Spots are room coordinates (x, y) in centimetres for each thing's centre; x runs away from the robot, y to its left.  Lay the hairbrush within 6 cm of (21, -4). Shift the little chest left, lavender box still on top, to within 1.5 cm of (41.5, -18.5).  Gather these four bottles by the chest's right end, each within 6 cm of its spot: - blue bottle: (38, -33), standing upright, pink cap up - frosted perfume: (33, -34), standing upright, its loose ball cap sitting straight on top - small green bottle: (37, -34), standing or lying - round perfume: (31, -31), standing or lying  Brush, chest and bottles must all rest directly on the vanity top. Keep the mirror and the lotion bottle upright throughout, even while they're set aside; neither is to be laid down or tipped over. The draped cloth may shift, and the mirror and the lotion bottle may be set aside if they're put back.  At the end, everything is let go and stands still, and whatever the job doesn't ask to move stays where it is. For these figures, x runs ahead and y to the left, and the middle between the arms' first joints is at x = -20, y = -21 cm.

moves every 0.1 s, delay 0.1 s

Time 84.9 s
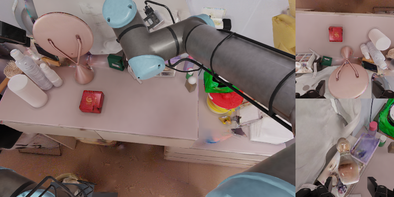C564 R496645371518591538553524418067 L415587330504588547400501507087

hold
hold
hold
hold
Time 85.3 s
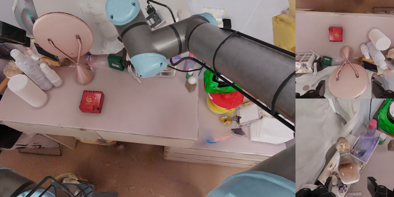C564 R496645372517591537551524418067 L415587330504588547400501507087

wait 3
R502509504
R505518508500499499500
R507529512
R509538515
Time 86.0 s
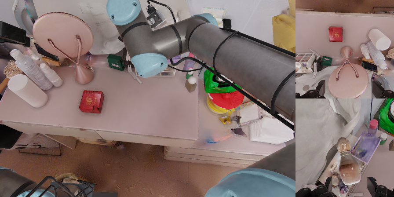C564 R496648373517591538552525418067 L415587330504588547400501507087

R509539515499498499500
R509539515
R507533512
R506527509
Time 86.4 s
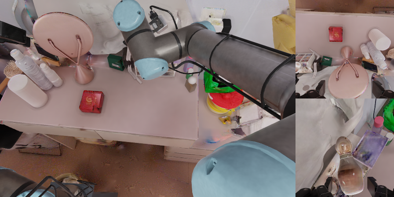C564 R498656377517591538553524419067 L415587330504588547400501507087

R504520506
R503515504
R502510502
R502507501
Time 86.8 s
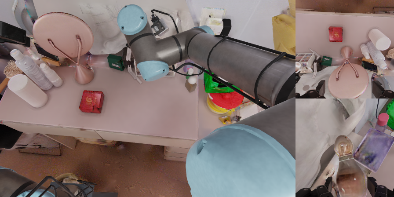C564 R499660378517591538553524419067 L415587330504588547400501507087

R501505500
R501504500
R500503500
R500502500
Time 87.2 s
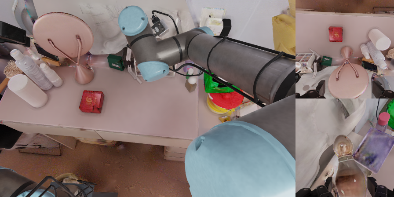C564 R499661379517591538553524419067 L415587330504588547400501507087

hold
hold
hold
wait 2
R500499500500500500460
